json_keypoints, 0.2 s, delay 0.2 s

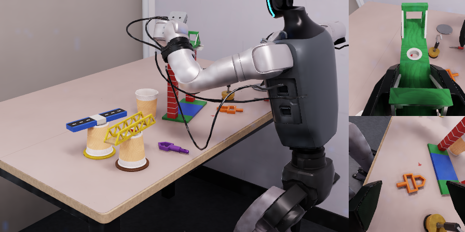R 202 -168 109, 9 85 -52, 92 12 37, 81. L 344 1 209, 24 -87 -44, -96 -27 1, 36. Camera -489 1169 564, 55 -75 -37, -80 -60 1
{"right": {"points": [190.3, -269.6, 172.0, 155.1, -174.0, 91.1, 248.1, -161.7, 127.9]}, "left": {"points": [315.1, 105.0, 261.9, 317.2, -6.5, 209.5, 371.0, 8.7, 209.1]}}

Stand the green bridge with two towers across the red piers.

{"right": {"points": [190.3, -269.6, 171.8, 154.8, -173.9, 90.9, 248.4, -161.6, 127.9]}, "left": {"points": [315.2, 103.7, 252.2, 320.9, -6.6, 199.7, 366.4, 6.1, 199.2]}}
